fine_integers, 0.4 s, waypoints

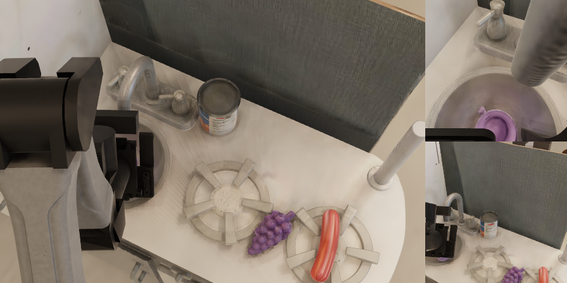R 281 144 -18, 64 30 -71, 43 -90 1, 69. Camera 76 -126 883, 33 17 -93, 46 -89 0
28057,14421,-1840,-26998,-6168,-11101,6948

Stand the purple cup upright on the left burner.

28739,14756,-1243,-26572,-6381,-11540,6976
